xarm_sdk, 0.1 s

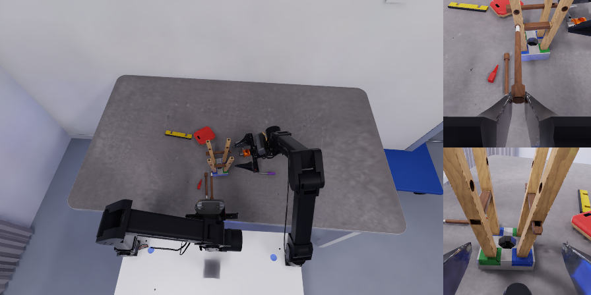R 373 -78 80, -14 95 -28, 99 15 4, 86. L 149 6 137, 81 7 -58, 8 -100 -2, 12. Camera -108 -41 973, 50 3 -86, 5 -100 0
right.set_servo_cartesian([372.5, -78.2, 80.0, 171.4, -73.3, 107.1])
right.set_gripper_position(831)
left.set_servo_cartesian([149.2, 6.0, 136.8, -178.3, -54.6, 3.2])
left.set_gripper_position(118)

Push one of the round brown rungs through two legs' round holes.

right.set_servo_cartesian([363.1, -72.2, 74.8, 178.4, -74.2, 100.5])
right.set_gripper_position(846)
left.set_servo_cartesian([158.7, 3.9, 133.2, -177.9, -58.1, 6.0])
left.set_gripper_position(0)
